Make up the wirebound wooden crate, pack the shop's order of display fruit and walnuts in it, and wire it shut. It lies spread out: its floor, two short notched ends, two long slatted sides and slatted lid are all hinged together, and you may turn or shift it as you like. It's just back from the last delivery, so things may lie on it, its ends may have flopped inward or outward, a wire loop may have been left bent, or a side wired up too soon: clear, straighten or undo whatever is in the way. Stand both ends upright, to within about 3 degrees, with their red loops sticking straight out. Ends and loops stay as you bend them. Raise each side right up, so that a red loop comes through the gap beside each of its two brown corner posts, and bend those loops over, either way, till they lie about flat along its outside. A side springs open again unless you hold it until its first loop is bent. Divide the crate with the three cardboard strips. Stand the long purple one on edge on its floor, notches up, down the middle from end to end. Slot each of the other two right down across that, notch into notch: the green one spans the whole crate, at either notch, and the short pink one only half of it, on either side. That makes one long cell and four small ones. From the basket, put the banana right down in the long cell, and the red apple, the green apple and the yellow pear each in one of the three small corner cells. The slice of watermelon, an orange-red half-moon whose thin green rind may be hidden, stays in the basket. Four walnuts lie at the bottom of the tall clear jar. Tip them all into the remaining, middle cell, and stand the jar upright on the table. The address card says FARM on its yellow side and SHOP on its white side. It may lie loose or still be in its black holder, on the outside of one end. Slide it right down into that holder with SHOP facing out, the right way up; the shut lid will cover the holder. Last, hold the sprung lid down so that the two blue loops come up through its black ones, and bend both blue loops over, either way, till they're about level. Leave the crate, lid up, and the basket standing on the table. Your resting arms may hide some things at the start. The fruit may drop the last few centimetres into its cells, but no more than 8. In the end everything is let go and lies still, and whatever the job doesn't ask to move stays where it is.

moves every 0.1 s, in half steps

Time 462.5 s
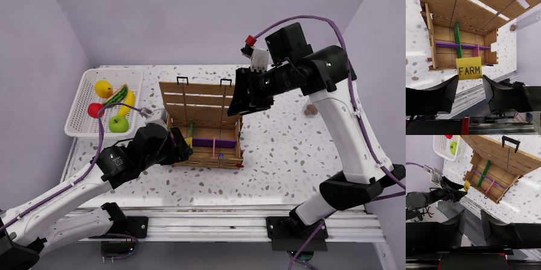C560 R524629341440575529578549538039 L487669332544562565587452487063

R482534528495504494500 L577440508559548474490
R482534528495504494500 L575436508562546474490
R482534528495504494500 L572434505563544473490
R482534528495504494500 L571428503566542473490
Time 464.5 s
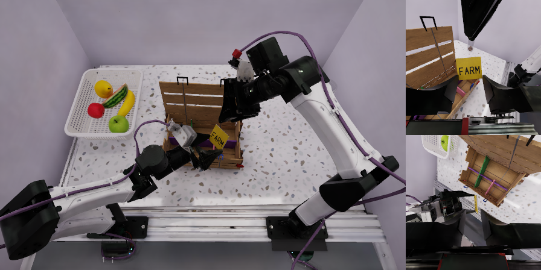C560 R520641344443578526581547535039 L512659334584495555553485417063

R504480492507502505500 L503458482521508485490
R504480492505500503500 L501458483518508485490
R505482490505500503500 L501460483517508486490
R505482490505500503500 L500462484517508486490
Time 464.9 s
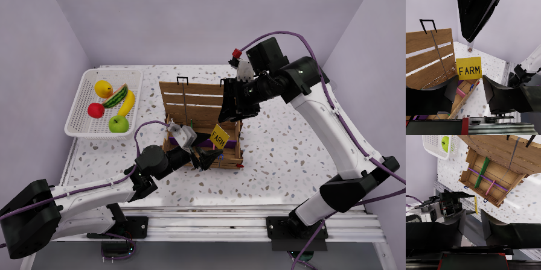C560 R519641344443578526581547535039 L513658334584493554553486416063

R505482490 L500464484515508487490
R505482490505500503500 L500464484515508487490
R505482490 L500464484515506487490
R505482490505500503500 L500464484515506487490
R505482490505500503500 L498464486515506487490
R505482490 L498464486515506487490
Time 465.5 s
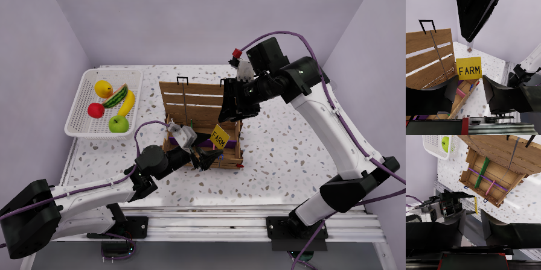C560 R520640344443578527581547535039 L513658334584493554552487416063

R505482490 L498464486515506487490
R503488495 L498464486515506487490
R502494496 L498464486515506487490
L500464487514506486490
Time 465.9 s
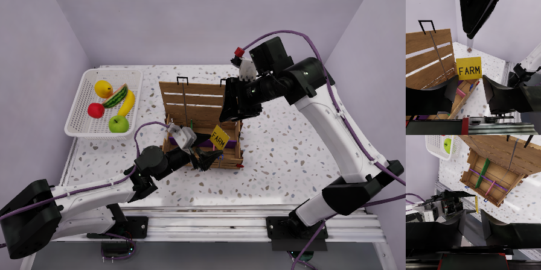C560 R520638343442577528580547536039 L513658333585492553552488415063

L501464489512504487490
L501464492511504488490
L500470494509502489490
L499474496508502491490
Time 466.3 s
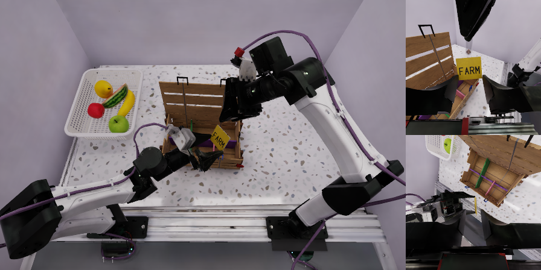C560 R520638343442577528580547536039 L513657332585489551550489414063

L499474496506502492490
L499476496506502492490
L499478496506500492490
L499480498505500493490
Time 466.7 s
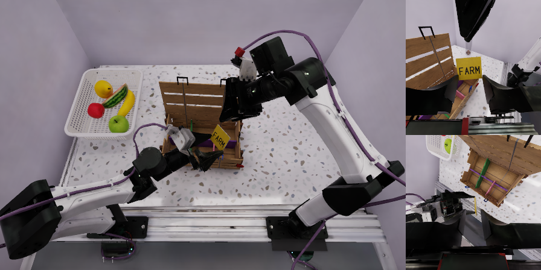C560 R520638343442577528580548536039 L513656332585488551550489414063

L499480498504500492490
L499480498504500492490
L499480498504500492490
R500506500 L499480498504500492490
R498510501498500501500 L499480498504500492490
R497520500497500505500 L499480498504500492490
R494526500498500510500 L499482498505500493490
R492532499499498511500 L499486498503500495490
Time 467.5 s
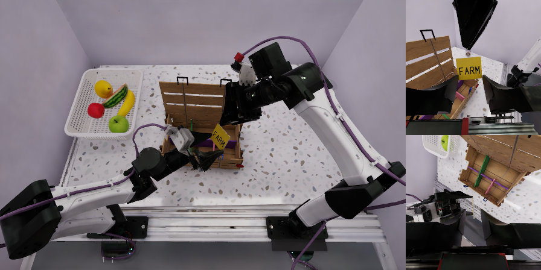C560 R520643341443578526581548535039 L513654332585486550549490414063

R486528499499498514500 L499492498
R483514504502498514500 L499496498
R480510504502498512492
R480506501503498510492
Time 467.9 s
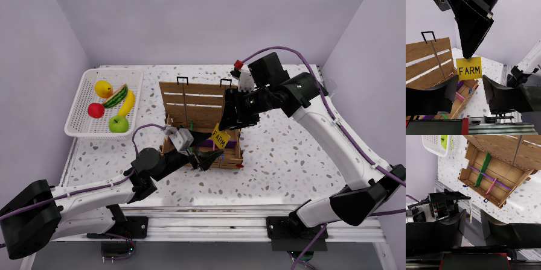C560 R520647341441576526579550534038 L513654332585485550549490414063

R483508499502498509494
R487506498501498507500
R485504497501498507500
R485506497501498507500
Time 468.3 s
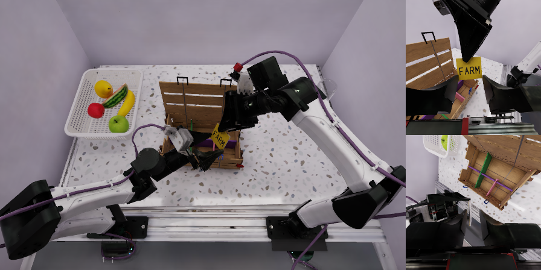C560 R519649341439575527579552534032 L513654332585484550549490414063

R485508494501496504500
R488506495
R487502498
R492500499
